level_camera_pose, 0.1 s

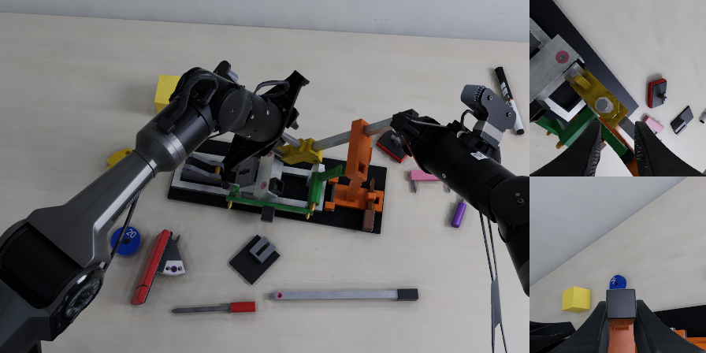R 196 703 389, -38 51 77, 72 69 -10, 17. L 27 764 417, 41 86 28, 62 -50 61, 25. Camera 951, 0 91 41, 100 0 0
R549676347462551577572569490017 L507691354541586528562450561025

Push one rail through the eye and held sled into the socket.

R548678347463551577572569488000 L507691354541587528562450561026
